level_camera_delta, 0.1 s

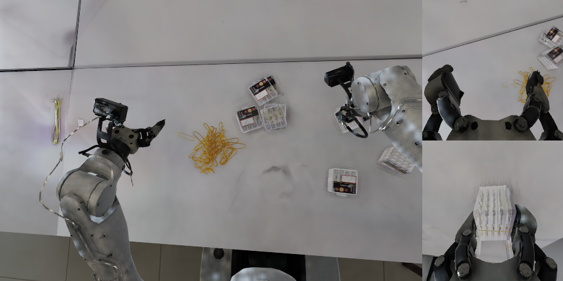R 256 872 185, 0 100 0, 95 0 32, 53. L -305 687 169, 25 54 80, 95 3 -31, 108. Camera 916, -17 98 14, 98 18 0

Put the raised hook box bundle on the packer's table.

R500470501500500500459 L524492493514507507499
